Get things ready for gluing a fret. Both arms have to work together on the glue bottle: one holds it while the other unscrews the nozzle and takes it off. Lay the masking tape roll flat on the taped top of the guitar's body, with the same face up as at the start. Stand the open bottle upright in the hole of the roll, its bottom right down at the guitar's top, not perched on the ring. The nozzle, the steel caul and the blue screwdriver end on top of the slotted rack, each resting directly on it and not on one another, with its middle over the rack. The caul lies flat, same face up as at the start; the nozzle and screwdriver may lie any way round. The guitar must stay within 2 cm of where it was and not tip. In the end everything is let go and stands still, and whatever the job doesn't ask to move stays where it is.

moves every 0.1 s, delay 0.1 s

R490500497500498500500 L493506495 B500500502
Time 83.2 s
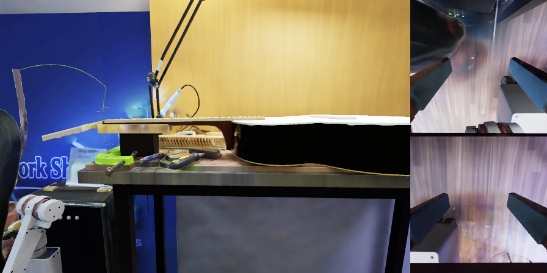C509 R599641338498597524600502502079e621642293 L398638355501600502600499499078e396632310 E500508

R480500493501496500500 L483510489
R464499489502493500500 L472518480498499500500
R452499486502490500500 L463525474497498500500
R444499484502488500500e469502508 L458530470497498500500
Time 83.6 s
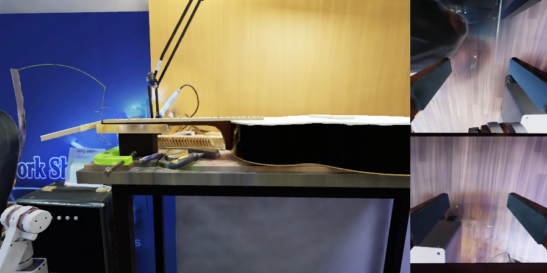C509 R588642334496597524599502510079e615644294 L390644350500600501600500498078e390636303 E500508

R440500482503488500500e467501508 L455532468498498500500
R441500482503488500500 L457529470498498501500
R440499482502488500500 L461526472497498501500
R439499482503487500500 L472518479
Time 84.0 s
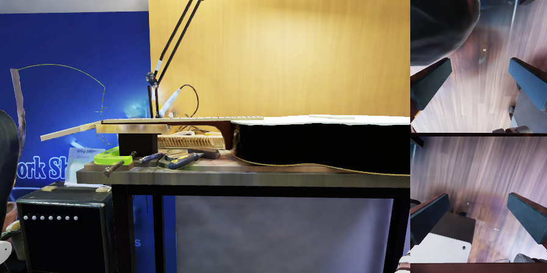C509 R562642327490596526596502528079e599645296 L373657338500600498600500499078e379645288 E500508

R440499482503487500500 L481511486e497507485
R440500481503488500500 L490505493e503504495
R439500481503488500500 L498501497
R446500482502488500500e470494502
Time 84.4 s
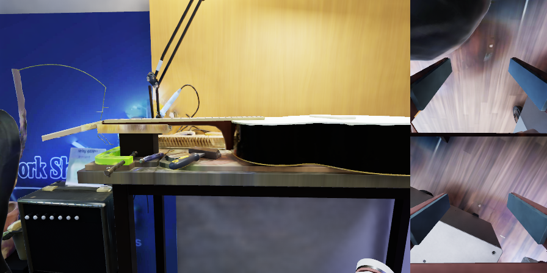C509 R536642319484595527589502546079e582645297 L365661333499600497600501501078e376647282 E500508

R451499484502489500500e475493503 L498499499
R466499489502493499500 L498499499
R479500492501496500500
R491500497 Le506500503
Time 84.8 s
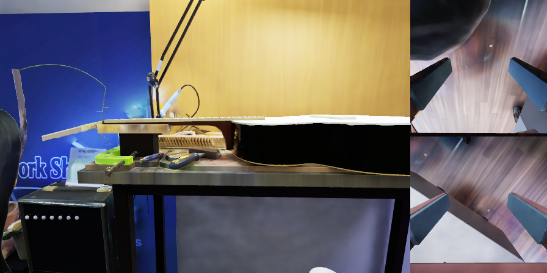C509 R517641313480594527582501558079e571643297 L365661333499600497600501501078e376647282 E500508

R499500499e502498504 Le506500503
hold
hold
hold
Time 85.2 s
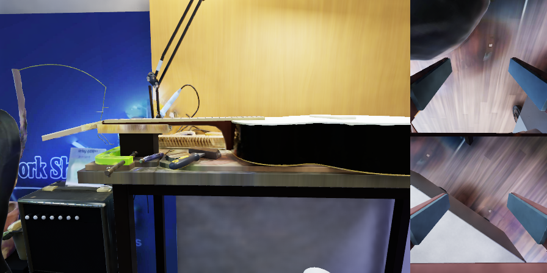C509 R515641312479594527581502558079e570642297 L366662332500600497600500501078e378648282 E500509

hold
E500701
E500701
E500654
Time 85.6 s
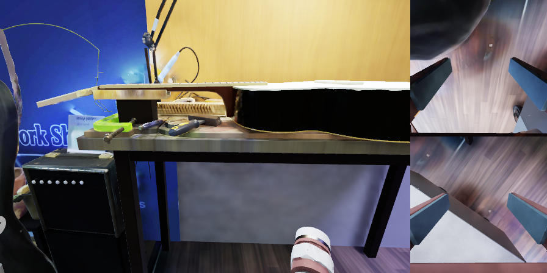C517 R513640317479594527582501558079e569641301 L364661338500600497600500500078e376647288 E500521

E500583
E500521
hold
hold
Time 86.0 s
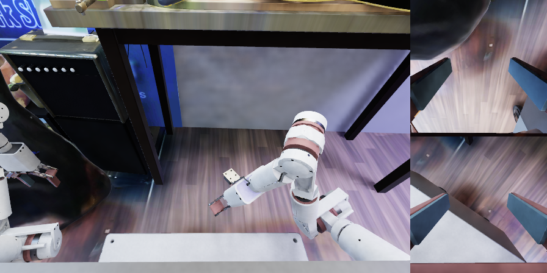C548 R514633311479594527581501558079e570633296 L365653331499600497600501500078e377639280 E500548

R500493500e500493500 L500493500e500493501
R500486500e500486500 L500486500e500486501
R500484501e504482497 L500484501e501481498
R500482500e503480497 L500481500e501479497
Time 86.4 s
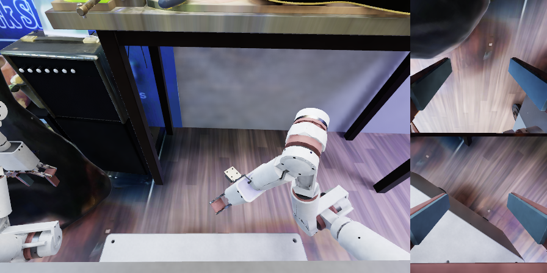C548 R514629311479594527581501558079e569631296 L365650331500600497600500500078e377637281 E500548

R501482500e501481499 L500482500e501480499
R500483500e504481496 L500483501e502480497
R500482500e503480496 L500481500e502478497
R500482500e501481498 L500482500e501480498
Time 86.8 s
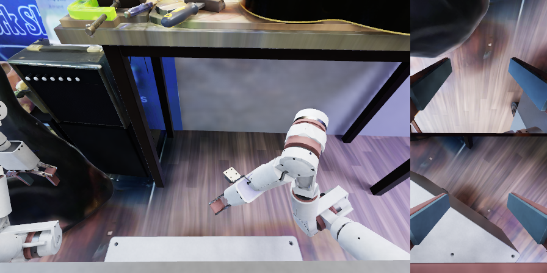C548 R514631310479594527581501558079e569632295 L364651330500600497600500501078e376638280 E500548

R500482500e500481500 L500482499e500481499
R500482500e500482500 L500482499e500482500
R500482500e500482500 L500482500e500482500
R500482500e500482500 L500482500e500482500
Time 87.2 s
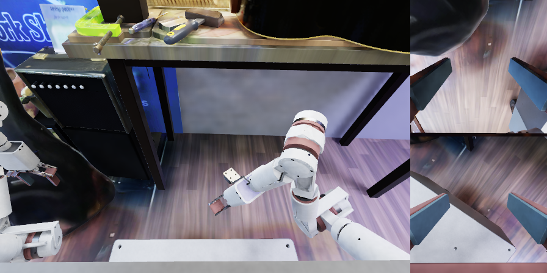C549 R516631309480594527582501558079e571632294 L366652328500600496600500501078e378638279 E500548

R499483500e503482497 L500484501e501480496
R500482500e503480497 L500482500e501479497
R501482500e501481498 L500482499e501480499
R500482500e500482499 L500482500e500481500
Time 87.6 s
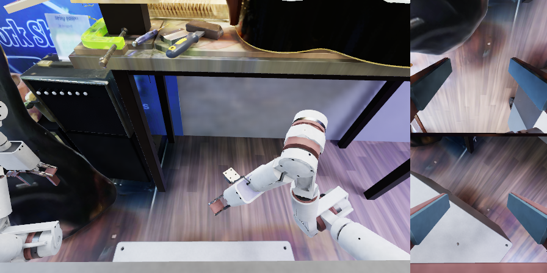C548 R515634309479594527581501558079e570635294 L366654328500600497600500501078e378641278 E500548

R500482500e500481500 L500482500e500481500
R500482500e500482500 L500482500e500482500
R500482500e499482500 L500482500e500482500
R499483500e503481497 L500484500e502481497
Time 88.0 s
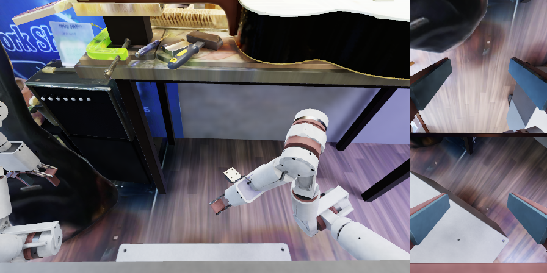C548 R517632308480594527582501557079e572633293 L368653328500600496600500500078e379639278 E500548

R500482499e503480497 L500482500e502479497
R501482500e501481499 L500482500e500480499
R500482500e500482500 L500482500e500482500
R500482500e499482500 L500482500e500482500
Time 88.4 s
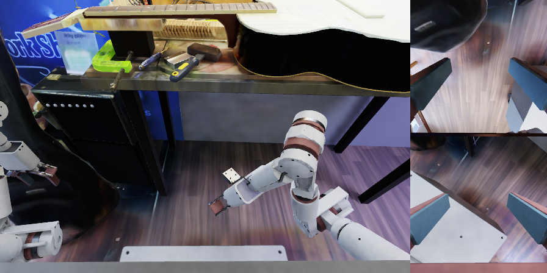C548 R515630308480594527582501558079e570630293 L365650327500600496600500501078e377636278 E500548

R499483501e503481497 L500483500e501480497
R500482500e503480497 L500482500e501479497
R501482500e501481498 L500482500e501480499
R500482500e500482499 L500482499e500481500
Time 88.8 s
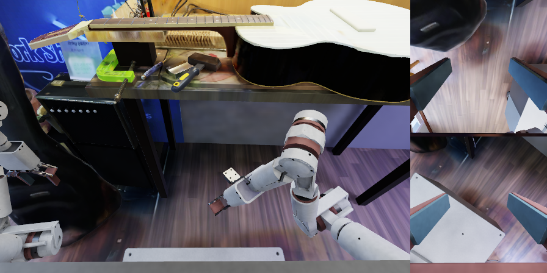C548 R517633310479594527581501558079e572634295 L367653330500600497600500500078e379640280 E500548

R500482500e500481500 L500482500e500482500
R500482500e500482500 L500482500e500482500
R499482500e503481497 L500483500e501480497
R500482499e503480497 L500482500e502479497
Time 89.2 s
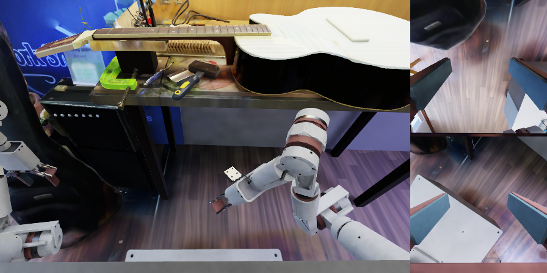C549 R515632309480594527581501558079e569633295 L365653328500600496600500501078e377640279 E500548

R501482500e501481498 L500482500e501480499
R500482500e500482499 L500482500e500481500
R500482500e500482500 L500482500e500482500
R500482500e500482500 L500482500e500482500
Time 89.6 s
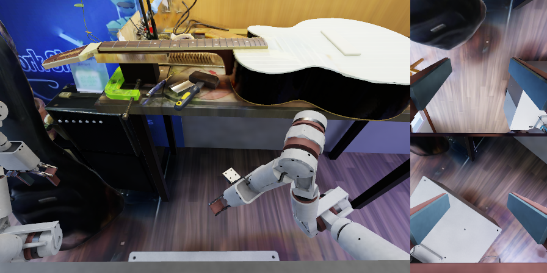C548 R516633313480594527582501558079e571633298 L367653333500600497600500500078e379639283 E500548

R499483501e503482497 L499484500e501481496
R500482500e503480497 L500482500e501479497
R501482499e501481499 L500482500e501480499
R500482500e500482499 L500482500e500481500
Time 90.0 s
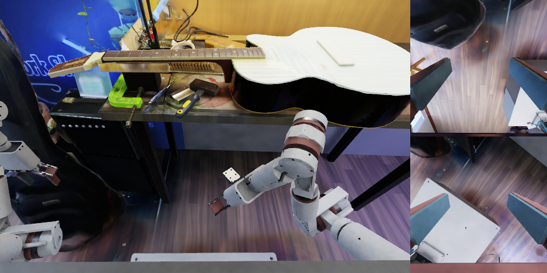C548 R514632312479594527581501558079e569633297 L364652332500600497600500501078e376639282 E500548

R500482500e500482500 L500482500e500482500
R500482500e500482500 L500482500e500482500
R499483501e503482497 L500483500e501481497
R500482500e503480497 L500481499e501479497
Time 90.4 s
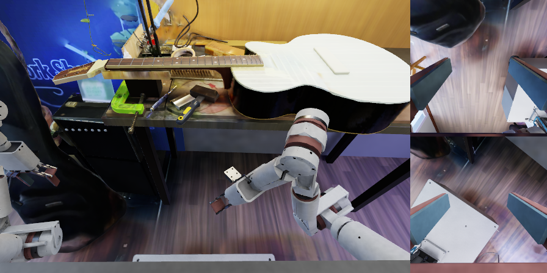C548 R515631310480594527581501558079e570632295 L365652329500600496600500501078e377639279 E500548

R501482500e501481499 L500482499e501481499
R500482500e500482500 L500483500e500482500
R500482499e499482500 L500482500e500482500
R500482499e500482499 L500482500e500481500
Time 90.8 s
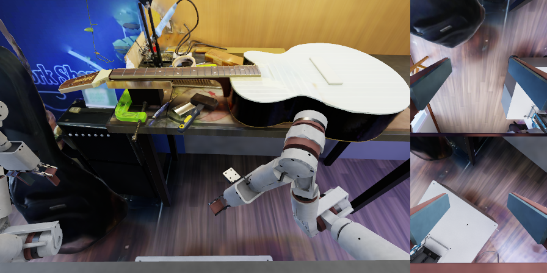C548 R516632311480594527582501557079e571633295 L367652332500600496600500499078e378639282 E500548

R500483502e504481497 L500483501e501480497
R500482500e503480497 L500482500e502478497
R501482499e502481498 L500482500e501480498
R500482500e500482499 L500482500e500481500
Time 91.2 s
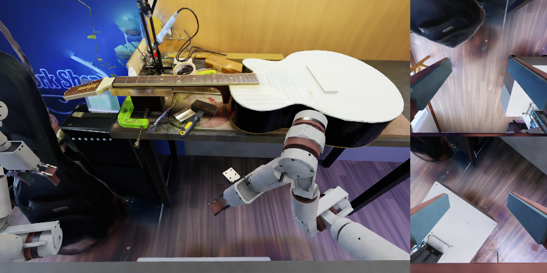C549 R515633307480594527582501557079e570634292 L366653330499600497600500499078e378640280 E500548

R500482500e499482500 L500482500e500482500
R500482500e500482500 L500482500e500482500
R500483501e504482497 L499483500e501480497
R500482500e503480497 L500482499e501479497
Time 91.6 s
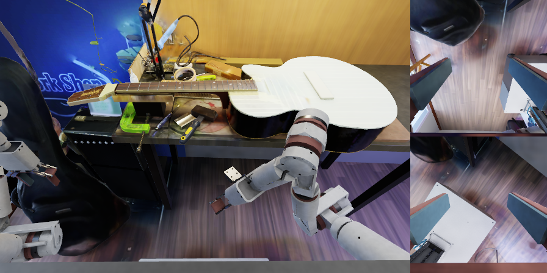C548 R514631310479594527581501558079e569633296 L365652330500600497600500501078e377639280 E500548

R501482500e501481499 L500482499e501481499
R500488500e500488499 L500488500e500487500
R500495500e500495500 L500495500e500494500
Re501498499 Le500498499
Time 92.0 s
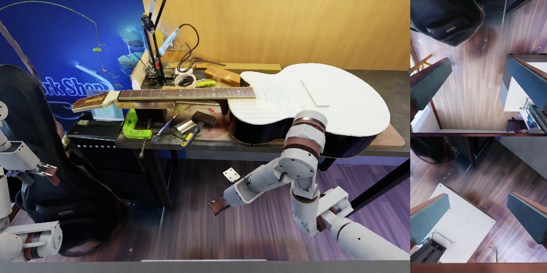C547 R514633312479594527582501557079e570633296 L365653333500600497600500500078e377639283 E500548

Re501499499 Le500498499
Re501499499 Le501498499
Re501499499 Le501498499
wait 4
R500493500e500492500 L500493500e500492500
R500486500e500485500 L500486500e500485500
R500482500e499481500 L500482500e500482501
R500482500e499481500 L500482500e500481501
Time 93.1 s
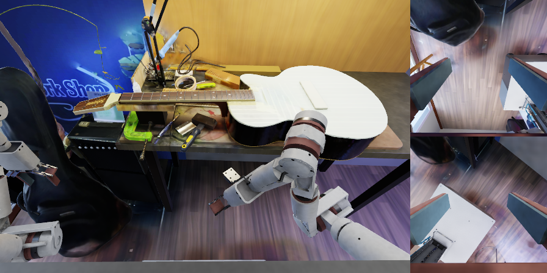C549 R514633310480594527581501558079e569634295 L364653329500600496600500501078e376640279 E500548

R500483501e504481497 L500483501e502480497
R500481500e503480497 L501481500e502478497
R500482500e501481499 L500481500e500480499
R500482500e500482500 L500482500e500482500
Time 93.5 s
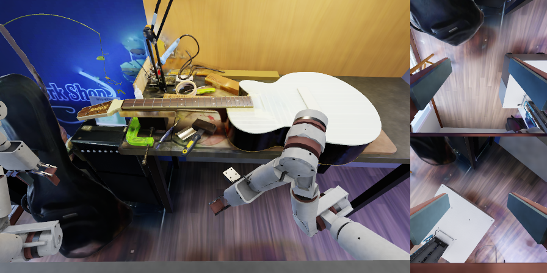C549 R516631308480594527581501558079e570632294 L366651328500600497600500501078e378638278 E500548

R500483501e503482497 L500484500e502481496
R501482500e503480497 L500482500e501479497
R500482499e500481499 L500482499e500481499
R500482500e499481500 L500482499e500482500
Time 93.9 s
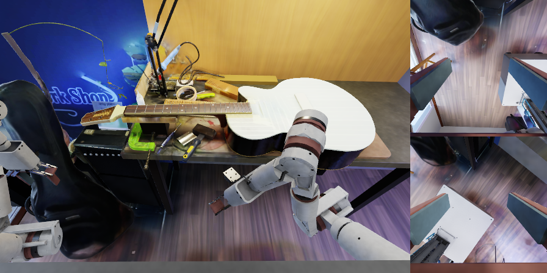C548 R510633308480594527582501558079e565634294 L361653329500600497600500500078e372640279 E500548

R499482501e503481497 L500483501e502480497
R500481500e503480497 L500482500e502479497
R500482500e501481499 L500482500e501480499
R500482500e500482500 L500482500e500481500
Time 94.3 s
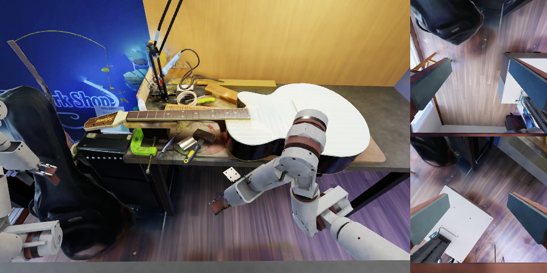C548 R511634308480594527582501558079e566635294 L362654330500600497600500500078e373641280 E500548

R500482500e500482500 L500482500e500482500
R500483500e500482500 L500482500e500482500
R499483500e503482497 L500483500e501480497
R500482500e503480497 L500482500e501479497
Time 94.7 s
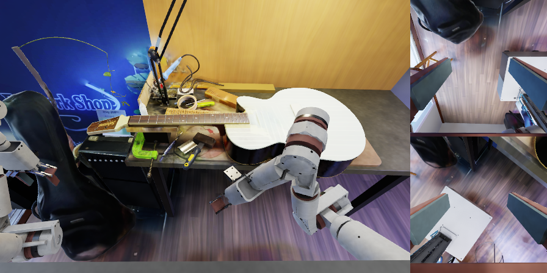C549 R516632309479594527581501558079e571633295 L367652328500600497600500501078e379640279 E500548

R501482500e501481499 L500482500e501480499
R501482500e500482499 L500482499e501482500
R500482500e499481500 L500482500e500482500
R499483500e503481497 L500484501e501480496
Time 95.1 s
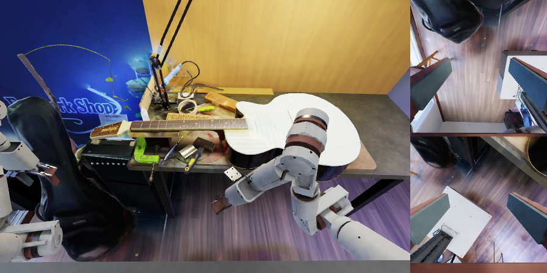C548 R521630313480594527582501558079e575630298 L371650332500600496600500501078e383637283 E500548

R500481500e503480497 L500482500e502479497
R500482500e501481498 L500482499e501480499
R500484500e500483500 L500484500e500483500
R500491500e500490500 L500491500e500490500
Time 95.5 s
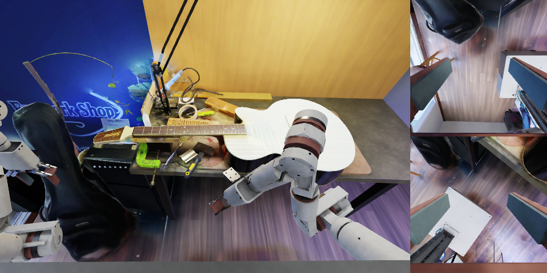C548 R520630313479594527581501559079e575631299 L370650332500600497600500501078e382637283 E500548

R499497501e502496498 L500497500e501495498
Re503497496 Le501496497
Re503498496 Le502496497
Re503498496 Le502496497
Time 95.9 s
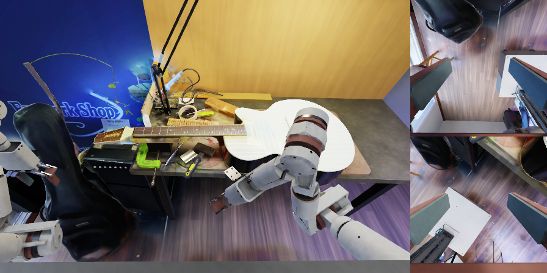C548 R515628315480594527582501557079e569629301 L366648336500600497600500500078e377635287 E500548

Re503498496
Re504498497
Re504498497
Re503498496
B504503501
B507507502
B511510503
B513512503
B514513503
B514513504
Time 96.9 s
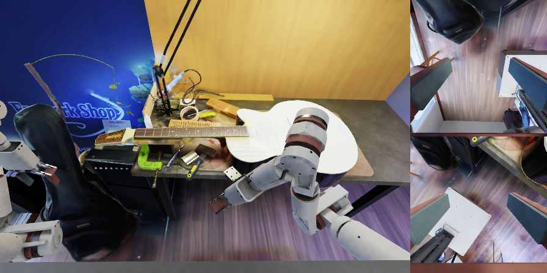C548 R510633307480594527581501558079e564634293 L360654327500600497600500501078e372641277 E500548

B513514504
B513514504
B513514504
B514513504
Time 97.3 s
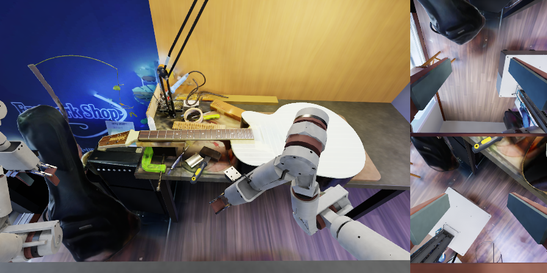C549 R517635309480594527582501558079e571636295 L367655329500600497600500500078e379642280 E500548

B514513504
B514513504
B514513504
B514514503
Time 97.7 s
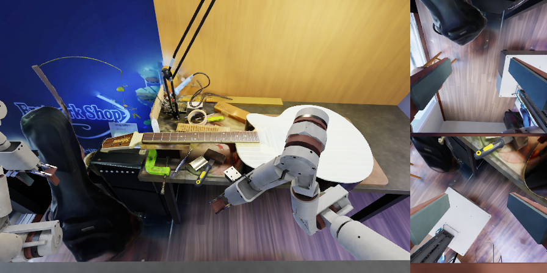C548 R514631311480594527582501558079e568632297 L364651331500600497600500500078e376638282 E500548

B513514503
B513514504
B513513504
B514513504
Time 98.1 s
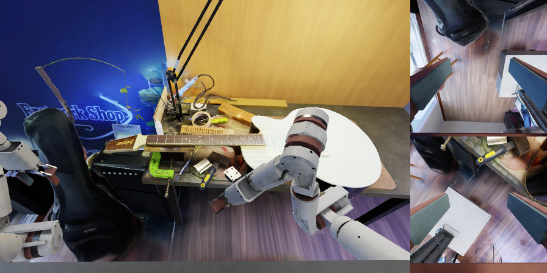C548 R513632312480594527582501558079e567633298 L364652332500600497600500501078e375639283 E500548

B514513504
B514513504
B514514503
B514514504
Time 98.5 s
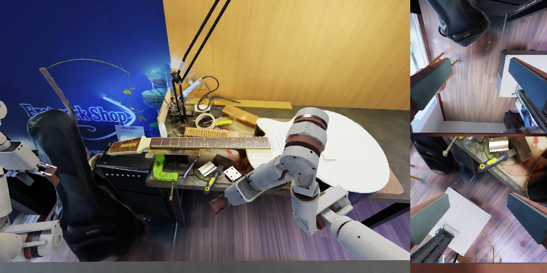C548 R511633310480594527582501558079e566634296 L362654330500600497600500500078e373641281 E500548

B514514504
B513513504
B513513504
B510510502
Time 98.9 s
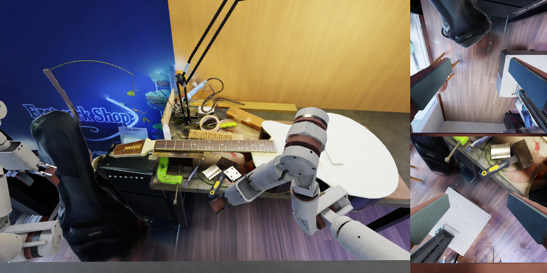C548 R517633311480594527581501558079e572634297 L368654330500600497600500501078e380641281 E500548

B507506501
hold
hold
hold
